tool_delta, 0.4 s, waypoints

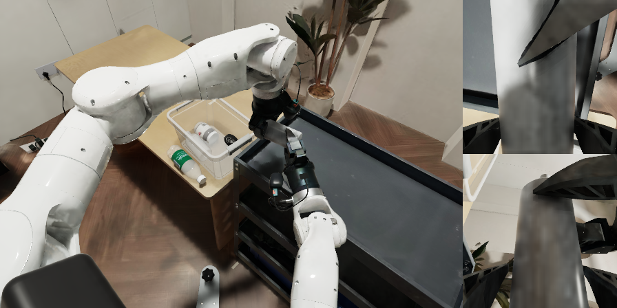R 152 556 514, -17 -15 98, -11 -98 -16, 62. L 93 552 554, 9 99 13, -57 15 -81, 54. Camera 816, -1 77 64, 100 1 0

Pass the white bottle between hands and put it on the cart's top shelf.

R500500500500500500478 L500500500500500500489
